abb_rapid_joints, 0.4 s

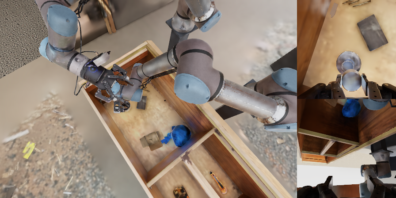R joints 87 -52 67 -48 -39 -153, 576 -4 628, -47 82 -33, -87 -50 1, 72. L joints 43 -18 69 -140 -90 -68, 609 -152 136, 0 0 -100, -37 93 0, 42. Camera 624 210 1145, -18 -27 -94, -83 56 0
T_ROB_R: MoveAbsJ [86.6,-51.8,67.2,-47.9,-38.6,-152.5], vmax, fine, tool0;
T_ROB_R: g_MoveTo 71.5;
T_ROB_L: MoveAbsJ [42.7,-18.2,68.8,-140.2,-90.2,-68.2], vmax, fine, tool0;
T_ROB_L: g_MoveTo 41.6;

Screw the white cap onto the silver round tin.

T_ROB_R: g_MoveTo 72.4;
T_ROB_L: MoveAbsJ [41.6,-13.9,66.4,-142.3,-90.4,-98.5], vmax, fine, tool0;
T_ROB_L: g_MoveTo 1.3;
